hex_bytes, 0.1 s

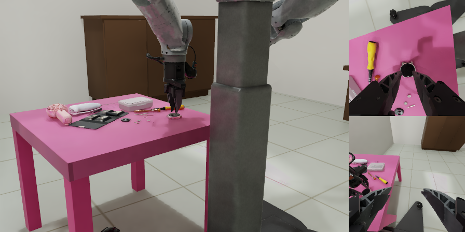R 201 158 1205, -53 61 60, 75 0 66, 79. L -2 291 1106, 0 100 0, 38 0 -93, 25. Camera 323, 0 28 96, 100 0 0

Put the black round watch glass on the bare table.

8008008008008008000007FD7FF813800800800BF7
